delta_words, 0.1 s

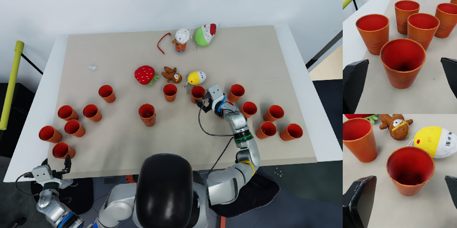R 145 774 402, -49 51 70, 82 1 57, 81. L -450 770 122, -20 34 92, 98 -1 22, 81. Camera 872, 0 93 38, 100 0 0

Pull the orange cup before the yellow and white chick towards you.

R left 1 down 2 away 2 tipaway 0 open 1 L right 0 tipaway 0 open 1
